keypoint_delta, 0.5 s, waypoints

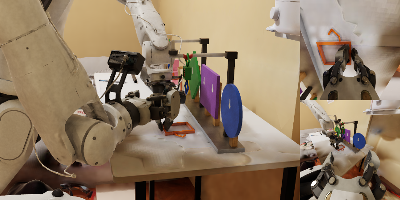R 20 230 775, 55 -7 83, 83 -2 -55, 100. L 45 431 1099, 7 94 -34, -98 0 -20, 5. Camera 445, 0 29 96, 100 0 0

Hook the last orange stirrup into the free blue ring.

R500500500496499503504499498 L494475500507500501497500499
